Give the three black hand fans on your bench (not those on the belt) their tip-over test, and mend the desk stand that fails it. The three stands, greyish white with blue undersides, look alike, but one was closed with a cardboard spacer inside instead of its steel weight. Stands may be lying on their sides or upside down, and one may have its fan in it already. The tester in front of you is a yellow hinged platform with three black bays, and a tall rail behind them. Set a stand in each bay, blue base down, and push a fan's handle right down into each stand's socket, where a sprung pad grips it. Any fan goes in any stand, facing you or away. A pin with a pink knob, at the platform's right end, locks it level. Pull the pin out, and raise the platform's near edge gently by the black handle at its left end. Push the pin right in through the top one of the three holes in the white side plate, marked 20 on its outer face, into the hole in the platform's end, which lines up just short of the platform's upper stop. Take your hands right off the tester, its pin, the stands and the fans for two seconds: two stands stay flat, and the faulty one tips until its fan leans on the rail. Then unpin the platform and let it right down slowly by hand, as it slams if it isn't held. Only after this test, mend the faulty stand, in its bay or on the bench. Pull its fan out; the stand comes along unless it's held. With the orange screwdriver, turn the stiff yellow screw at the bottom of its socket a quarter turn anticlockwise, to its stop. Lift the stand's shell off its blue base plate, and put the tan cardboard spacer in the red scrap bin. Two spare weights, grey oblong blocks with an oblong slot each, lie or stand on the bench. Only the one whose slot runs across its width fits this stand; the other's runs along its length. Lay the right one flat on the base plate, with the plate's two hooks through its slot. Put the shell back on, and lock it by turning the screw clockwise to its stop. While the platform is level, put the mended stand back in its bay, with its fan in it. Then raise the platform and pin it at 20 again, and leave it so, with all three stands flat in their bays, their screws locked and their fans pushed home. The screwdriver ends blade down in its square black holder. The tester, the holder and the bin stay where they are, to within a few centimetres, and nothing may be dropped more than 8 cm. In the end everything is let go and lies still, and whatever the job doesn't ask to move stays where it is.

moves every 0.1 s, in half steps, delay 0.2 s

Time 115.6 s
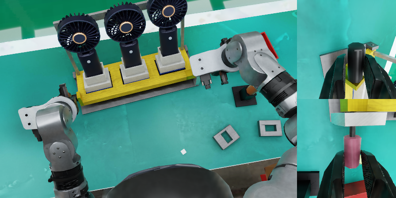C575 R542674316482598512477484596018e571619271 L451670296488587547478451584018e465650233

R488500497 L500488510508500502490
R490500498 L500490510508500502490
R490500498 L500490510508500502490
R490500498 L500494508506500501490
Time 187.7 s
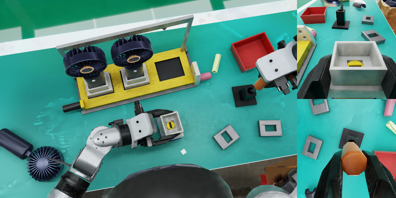C575 R566652300470594485461502592022e577591267 L519666280594524525526500403049e454647228

R495498503 L512468501506504489490
R498498502 L512468501506504489490
R498498502 L512470501506504489490
R498498502 L512470501506504489490
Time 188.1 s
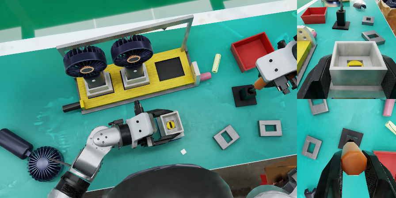C575 R566652301469594485461502592022e577591267 L519666280594524526527499404049e454647228

R498498502 L512468501507504487490
R498498502 L512468501507502487490
L512468501506502489490
L512470503506502489490
L512470501506504489490
L512470501506504489490
L512470501506504489490
R500498502 L512460503506504489490
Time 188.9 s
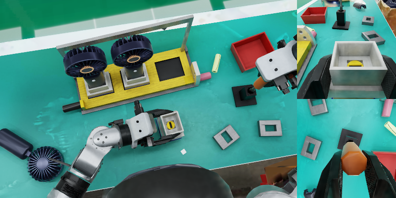C575 R566652301469594486461501592022e577591267 L519666280594524526527499404049e454647228

R500496502 L512448503509504488490
R500502502 L474446507500488492490
R500510502 L438450511491474494490
R500514500 L398454517484462499490
R502514498 L385446522486462497490
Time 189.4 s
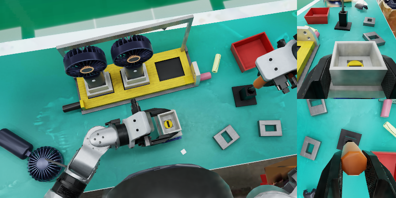C575 R565652301469594486461501592022e577591267 L515664281592527529531497405049e452646226

R502510498 L370444525487460501490
R502506498 L370444525489462502490
L374446524491462502490
R504502499 L383446521493464503490
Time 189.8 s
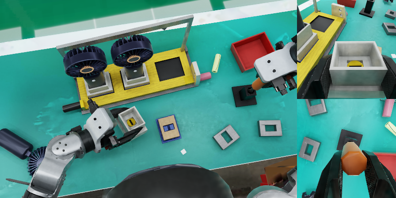C575 R565654301468594486462501592022e577592268 L492661283580539547555488417049e442638217

R504502499 L408450519496472501490
R502502498 L431454518500478500490
R502502498 L466462513503488497490e499496496
R503502497 L485472511505494495490e504506499
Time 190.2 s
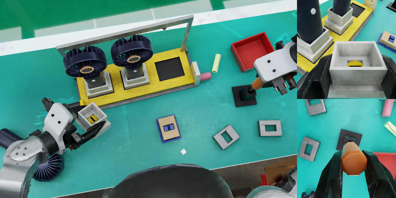C575 R565654301468594486462501592022e577592268 L471657285566549558571485432049e437631213

R503502497 L502476509508500493490
R503502497 L505476507511502496490
R502502498 L507476508511502496490
R504502499 L507476508511502496490
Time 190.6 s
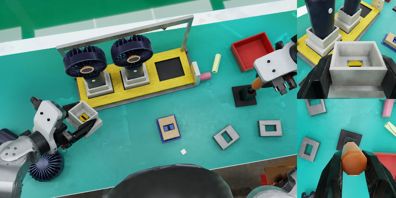C575 R565654301468594486461501592022e577592268 L468656285563550560575483436049e436630212

R504502499 L507478508510502494490
R504502499 L507478508510502494490
R502502498 L507478508510502494490
R502502498 L507478508509502496490
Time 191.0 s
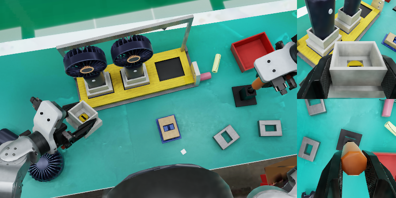C575 R565654301468594486462501592022e577592268 L468656285563550560575483436049e437630212

R502502498 L507478508509502496490
R503502497 L507478508509502496490
R503502497 L507478508511502496490
R502502498 L507478508511502496490
R504502499 L505480507509502496490
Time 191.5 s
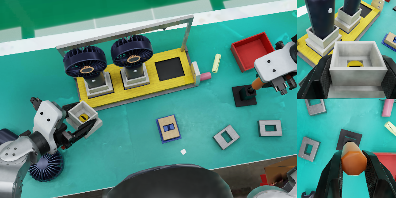C575 R565654301468594486461501592022e577592268 L468656285563550560575483436049e437630212

R504502499 L505484505507502495490
R502502498 L503486505507502495490
R502502498 L503486505507502497490
R503502497 L503486505505502497490
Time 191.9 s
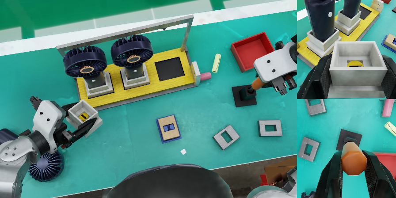C575 R565654301468594486461501592022e577592268 L468655285563549560574484435049e437630212

R502502498 L503488505505500497490
R502502498 L503488505505500497490
R504502499 L503488505507500497490
R504502499 L503488503507502497490
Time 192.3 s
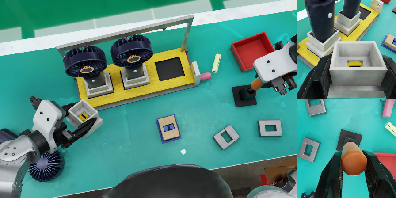C575 R565654301468594486461501592022e577592268 L468655286563549560574484435049e437630213

R504502499 L503488503505502497490
R504502499 L505486503505502497490
R504502499 L503488503505502497490
R502502498 L503488505507502497490
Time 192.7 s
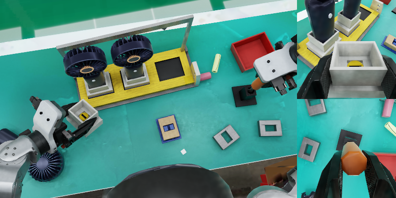C575 R565654301468594486462501592022e577592268 L468655286563548560574484435049e437630212

L503486505507502497490
L503486505505502497490
L503488505
L503488505
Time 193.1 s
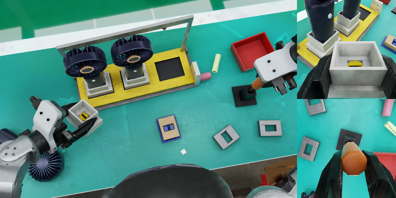C575 R565654301468594486462500592022e577592268 L468655286564548560574484435049e437630213

L503490503505500497490
L503490503505500497490
L503488503505500497490
L503488503507502497490
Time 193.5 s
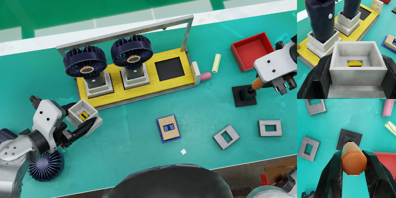C575 R565654301468594486461501592022e577592268 L468655286563549560574484435049e437630213

L503488503507502497490
L503488503507502497490
L503488503505502495490
L503488503505502495490
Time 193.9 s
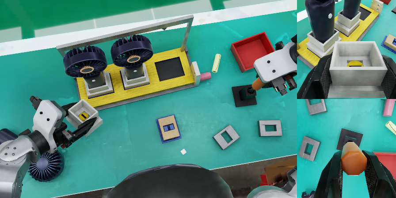C575 R565654301469594486461501592022e577592268 L468655286563548560574484435049e437630213

L503488505505500497490
L503488505
L503488505
R500512498 L505486503505502497490
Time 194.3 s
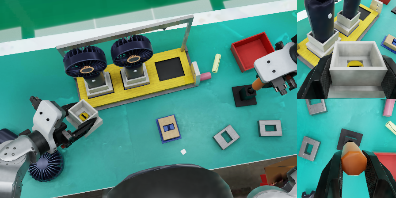C575 R565654301469594486461501592022e577592268 L468655286564548560574484435049e437630213

R500522498 L503488503505502497490
R500530500 L503488505507502497490
R502530502502500498490 L503486505507502497490
R503530503 L503486505507502497490
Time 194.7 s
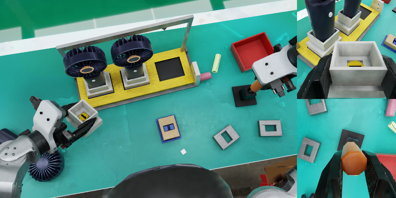C575 R565657300469594485461502592022e576593269 L468655286563549560574484435049e437630213

R504530501505502497490 L503488503505500495490
R504524501 L503488505505500497490
R504518499500502498490 L503488505505500497490
R504510499 L503488505505502497490
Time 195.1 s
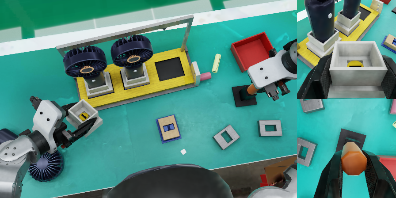C575 R565662300469594486461501592022e576595270 L468655286563548560574484435049e437630213

R504504501 L503486505507502497490
R504504499 L503486503507502497490
R504504499 L503488505507502497490
R502504498 L503488503505502497490
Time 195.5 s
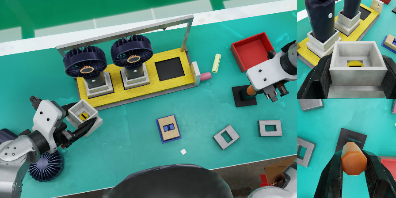C575 R565663300470594486460501592022e575596270 L468655286563548560574484435049e437630213

R502504498 L503488503505502497490
R502504498 L503488503
R504504499 L503488503
R502504498 L503488505
R502504498 L503488505
R504504499 L503488505505500497490
R504504499 L503490503
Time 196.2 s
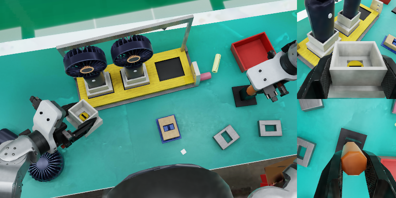C575 R565663300470594486460501592022e575596270 L468655286564548560574484435049e437630213

R502504500 L503488503505500497490
R502504498 L503488503505502497490
R504504499 L503488503505502497490
R502504498500502500540 L503488503505502497490
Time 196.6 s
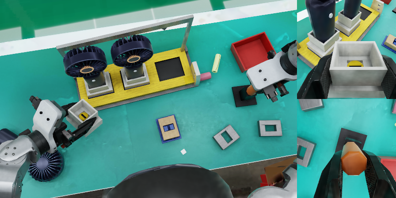C575 R565663300470594486460501592022e575596270 L468655286563549560574484435049e437630213

R502504498500502500540 L503488503505502497490
R502502498500500500540 L503488503505502497490
R502500500500500500529 L503488503507502497490
R502500500500500500515 L503488505507502497490
R502500500500502500506 L503488505505502497490
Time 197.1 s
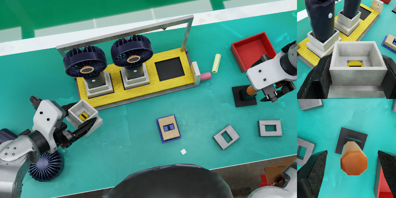C575 R566664300470594486461501592067e575596270 L468655286563549560574484435049e437630213

L503488503
L503488503
L503490503
R505468503 L503490503505500497490
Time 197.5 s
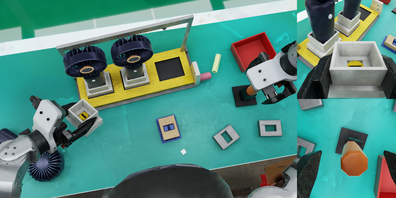C575 R566664300470594486461501592077e576596270 L468655286564548560574484435049e437630213

R510436508500500502500 L503488503505500497490
R474462490497504505500 L503488503505500497490
R433506471492508507500 L503488503507502497490
R388536451489508506500 L503488503507502497490
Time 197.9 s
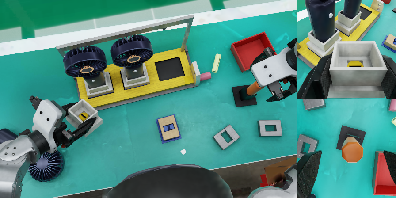C575 R566658301470594487462501592077e576594269 L468655286563549560574484435049e437630213

R369544443485508503500e495498505 L503486503507502495490
R358540438491508502500e489506514 L503488503505502495490
R352534439497508503500 L503488503505500497490
R353522441506506501500 L503488505
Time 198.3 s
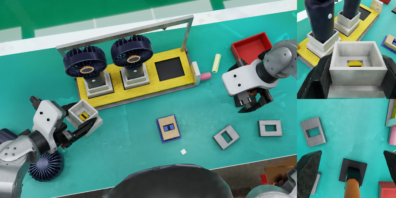C575 R548663293465592482467506594077e575591269 L468655286564548560574484435049e437630212

R361520435508510500500 L503488505
R397514447511510496500 L503488503505502497490
R429510460511510496500e461518528 L503488505505502497490
R467502483507508497500e485514511 L503488505505502497490
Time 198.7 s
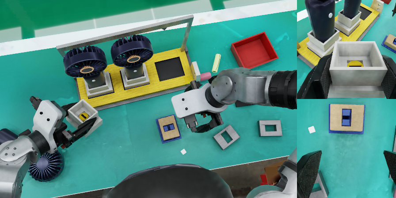C575 R523668283465593486471503596077e569592275 L468655286563549560574484435049e437630212

R482496490 L503488505505502497490
R490494500 L503490503505502497490
R491496496 L503488503505502497490
R491496496 L503488503505500497490
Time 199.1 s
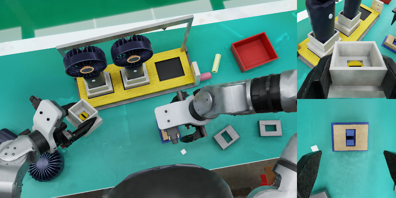C575 R518670280467594492476500597077e565594278 L468655286563548560574484435049e437630213

R493496496 L503488503505500497490
R493496496 L503488503505502497490
R493496496 L503488503505502497490
R493496496 L503488503505502495490
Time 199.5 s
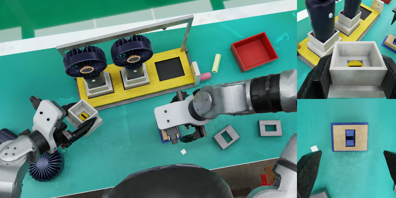C575 R518670280467594492476500597077e564594278 L468655286563549560574484435049e437630213

R493496496 L503488505505502497490
R493496496 L503488505505502497490
R493496496 L503488505505502497490
R497498497 L503490503505500497490
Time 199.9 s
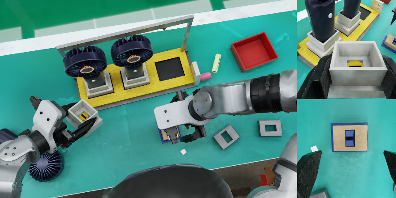C575 R518670280467594492476500597077e564594278 L468655286563549560574484435049e437630213

L503490503505500497490
L503488503505500497490
L505488503505502497490
L505488503505502497490
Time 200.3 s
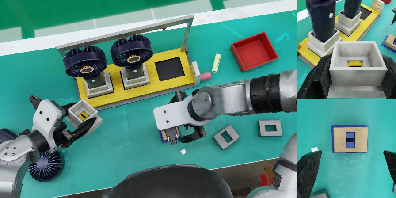C575 R517669280466594492475500597077e564595278 L468655286563549560574484435049e437630213

R494516499 L503488503505502495490
R488532497 L503488503505502495490
R484546499 L503488503507502497490
R485550505 L503488503507502497490
R490540506 L503488503505500497490
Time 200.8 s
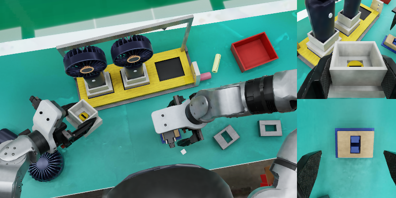C575 R516673278466593489474502597077e563597279 L468655286563549560574484435049e437630213

R496528509 L505488503505502497490
R500514508 L505488503505502497490
R501508506 L503488505505502497490
R501504504 L503488505505502497490
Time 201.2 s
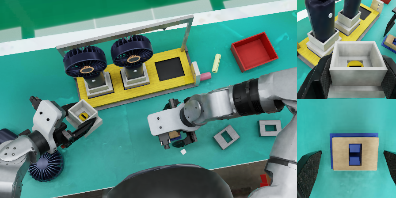C575 R514679278466593490475501597077e560602281 L468655286563549560574484435049e437630213

L503488503505502497490
L503490503
L503488503505500497490
L503490503505500497490
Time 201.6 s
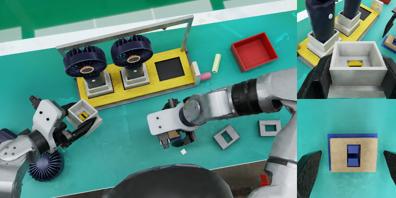C575 R514680278466593491475500597077e560603281 L468655286563548560574484435049e437630213

L503488503505500497490
L503488503505502497490
L505488503505502497490
L503488503505502497490
L503488503505502497490
L503488503507502497490
R500498500502500500460 L503488503507502497490
R500498500500500500460 L503488503505502497490
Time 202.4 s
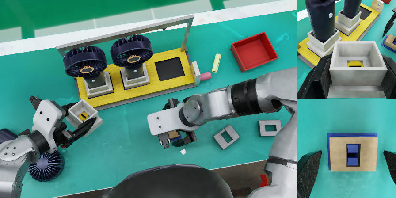C575 R514680278466594491475500597077e560603281 L468655286563549560574484435049e437630213

R500498498500498500460 L505488503505502495490
R502500500500500500460 L503488503505500497490
R502500500500500500460 L503488505505500497490
R500498500500500500460 L503488505505500497490
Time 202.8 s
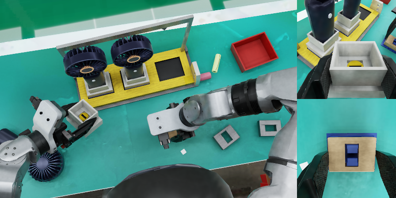C575 R514680278466594492475499597055e560603281 L468655286564548560574484435049e437630213

R502496500 L503488505505502497490
R502492500 L503486505507502497490
R502478500 L503488505507502497490
R502466500 L503488503505502497490
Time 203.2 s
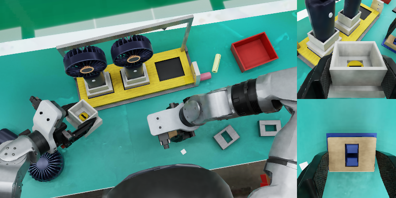C575 R514680279466594492474499597055e560602281 L468655286563549560574484435049e437630213

R500458498 L503488503505502497490
R497456493 L503488503505500497490
R518454520497520503490 L503490503
R540450550499538506490 L503490503505500497490
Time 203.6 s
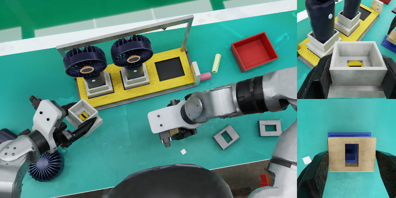C575 R514675280466594493474497597055e562599280 L468655286563548560574484435049e437630213

R564450580503550507490 L503488503505502497490
R576450594505550507490 L503488503505502497490
R588458605509550506490e553494454 L503488503505502497490
R592466604511548505490e541504462 L503488505505502497490
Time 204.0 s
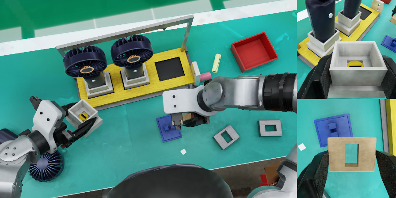C575 R523666289464593502496496600055e569593275 L468655286563549560574484435049e437630213

R599474610516548503490 L503488505505502497490
R600476612518548502490 L503490505
R609482610520552502490 L502490502
R616486607522554503490 L502490502
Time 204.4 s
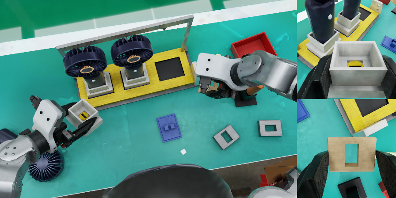C575 R540662306465592518526491596055e577593268 L468654286564548560574484434049e437630213

R621492600526556504490 L502492502
R622494598530558504490 L503492503
R599502581532554505490 L503492503
R584510565531554507490 L502492502
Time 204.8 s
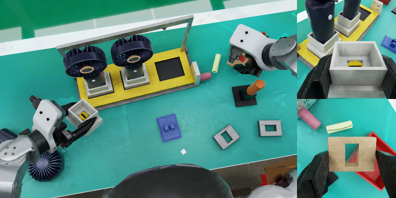C575 R560663322475589538554480582055e578596268 L468654286564548560574484434049e437630213

R548514541521534507490e502538498 L502492502
R521514527513518505490e500534500 L502492502
R508498520510506502490 L502492502
R506488518508504500490 L502492502
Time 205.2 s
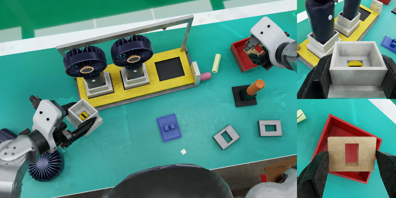C575 R572668330484583553572473564055e578602268 L468654286564548560574484434049e437630213

R508488510 L502492502
R509492506 L502492502
R507492506 L502494500
R507492506
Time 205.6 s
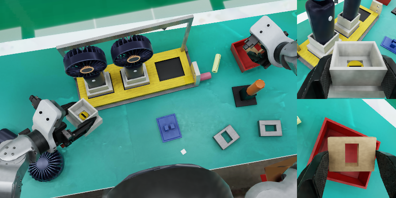C575 R572669331485582555573472562055e578604268 L468654286564547561574485434049e437630213

R507492504
R507492506
R507492506
R507492506
R507492504
R507492504
R507492506
R509492506
R509492506
R507492504
R507492504
R505494503
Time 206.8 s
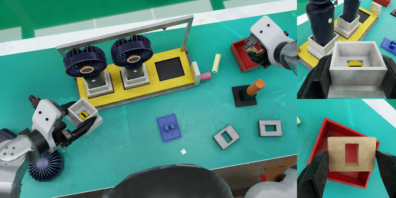C575 R572669332485582556573471562055e578605268 L468653286564547561574485434049e437630213

R505494503
R507506504
R507516504
R509524506500502498490
R509524506503504497490
R511524506501504496490
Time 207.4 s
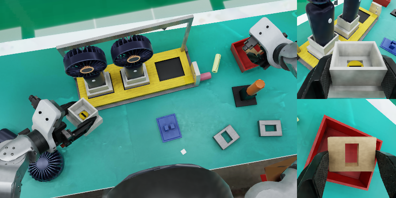C575 R572671332485582555573471562055e577606269 L468653286564547561574485434049e437630213

R513524505501504494490
R511514506
R512504503
R512498501
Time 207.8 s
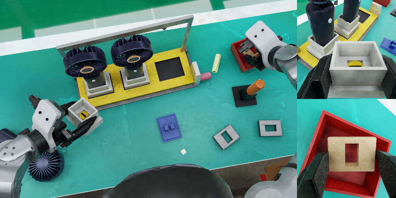C575 R572676332487582555573470561055e575610270 L468653286564547561574485434049e437630213

R510498500
R510498500
R510498500
R510498500
R508498500
R508498500
R508498500
R508498500
R508498500
R508498500
R506498499
R506498499
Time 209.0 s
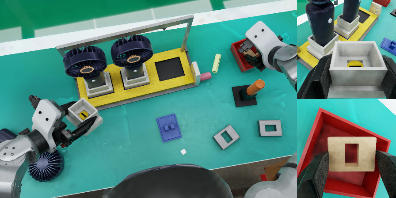C575 R573676333488582556573469561055e575610270 L468653286564547561574485434049e437630213

R504498501
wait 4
R502498500502500500516
R502498500502500500516
R500500500500500500513
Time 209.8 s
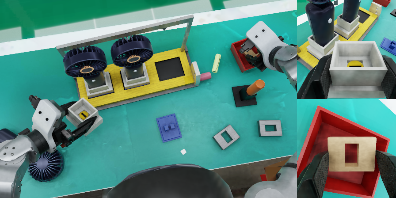C575 R573676332488582556573469561056e575610270 L468653286564547561574485434049e437630213

hold
hold
hold
hold
